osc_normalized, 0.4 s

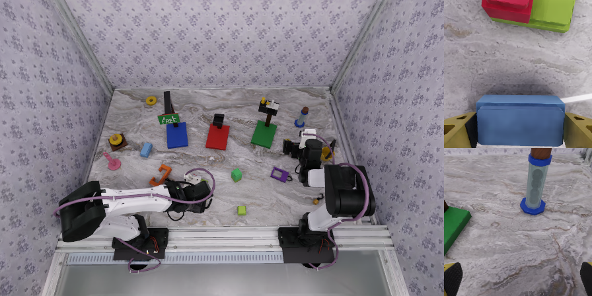R 379 -331 70, 89 -9 -45, -8 -100 4, 93. L 133 121 26, 32 -5 -94, -18 -98 -1, 63. Camera -169 -1 957, 50 0 -86, 0 -100 -1

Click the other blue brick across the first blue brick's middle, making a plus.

[0.000, 0.000, 0.000, 0.000, 0.000, 0.000, -1.00, 0.000, -0.006, 0.280, -0.007, 0.006, -0.002, -0.10]
